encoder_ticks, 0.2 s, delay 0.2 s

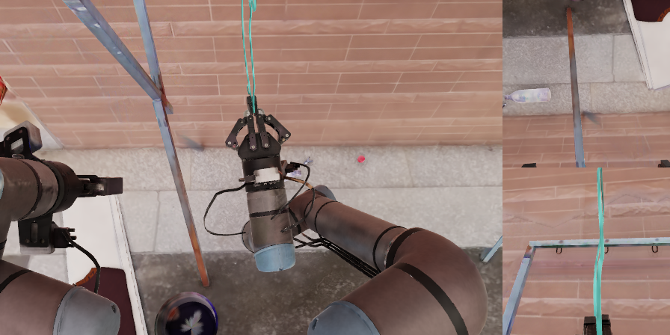R joints 121 -59 107 -253 -110 172, 551 75 1048, 91 15 38, 16 -99 0, 5. L joints 73 -126 112 -103 -83 -15, 376 361 1038, 48 -1 -88, 1 100 -1, 88. Camera 82 73 1631, 49 0 -87, 1 -100 0
3423,1379,3270,-835,800,4003,5,2873,616,3324,871,1109,1882,88

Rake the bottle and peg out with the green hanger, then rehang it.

3428,1376,3280,-858,798,3994,0,2873,616,3324,871,1109,1882,88
